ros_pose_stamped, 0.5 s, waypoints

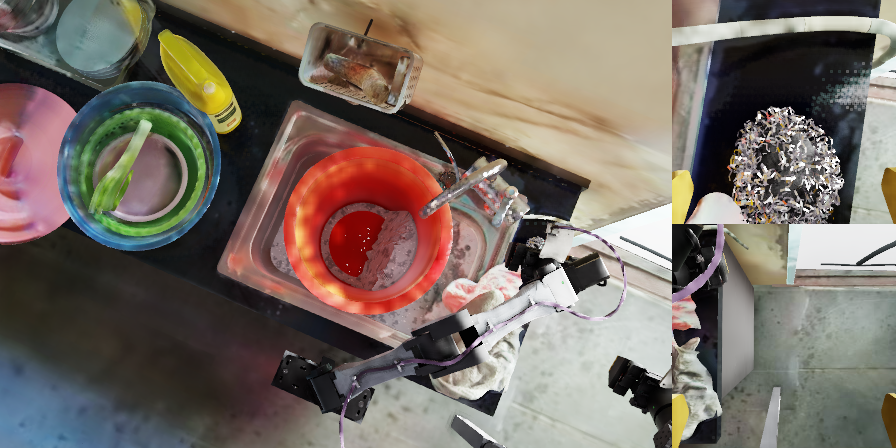R 270 -275 489, 46 -1 -89, 1 -100 1, 93. L 448 -89 208, 47 8 -88, 17 -99 -1, 93. Camera 141 263 1675, 13 5 -99, 40 -92 0
right_pose: {position: {x: 0.2703, y: -0.2745, z: 0.4890}, orientation: {x: 0.971, y: 0.004, z: 0.239, w: 0.004}}
right_gripper: {position: 0.0930}
left_pose: {position: {x: 0.4476, y: -0.0892, z: 0.2084}, orientation: {x: -0.966, y: -0.081, z: -0.244, w: 0.023}}
left_gripper: {position: 0.0930}

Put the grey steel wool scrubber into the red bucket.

left_pose: {position: {x: 0.4506, y: -0.0885, z: 0.1917}, orientation: {x: -0.966, y: -0.083, z: -0.242, w: 0.027}}
left_gripper: {position: 0.0535}
